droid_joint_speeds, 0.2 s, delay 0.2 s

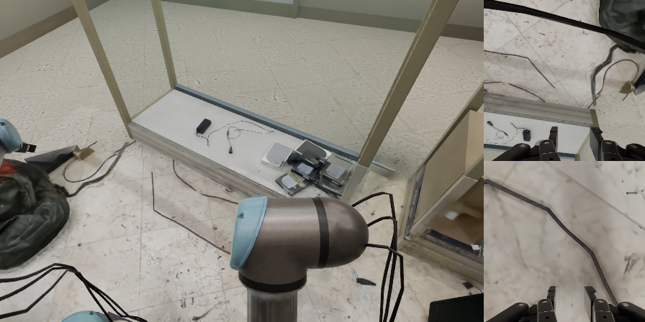R joints 109 -45 112 -157 -90 314, 481 27 40, 0 0 -100, -91 42 0, 36. L joints 140 -91 106 -130 -117 45, 350 720 512, 59 -1 -81, 0 100 0, 40. Camera 18 -74 1088, 63 21 -75, 32 -95 0

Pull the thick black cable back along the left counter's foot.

[-0.08, -0.26, 0.09, 0.13, -0.04, -0.38, 0.60, 0.00, 0.00, 0.00, 0.00, 0.00, 0.00, 0.55]
